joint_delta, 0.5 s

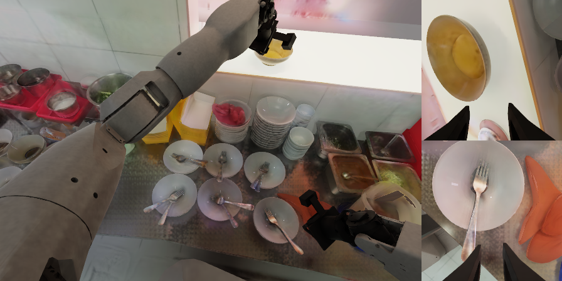R joints -57 -63 96 122 -72 -48 -16, 398 -146 170, 20 28 -94, 82 -57 1, 21. L joints 63 24 -45 -65 -42 15 71, 863 153 433, 56 -10 -82, -81 14 -57, 37. Torso joints -79. Base. Head 21 53. Camera 132 78 834, 56 21 -80, 36 -93 1

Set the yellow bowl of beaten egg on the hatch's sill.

done
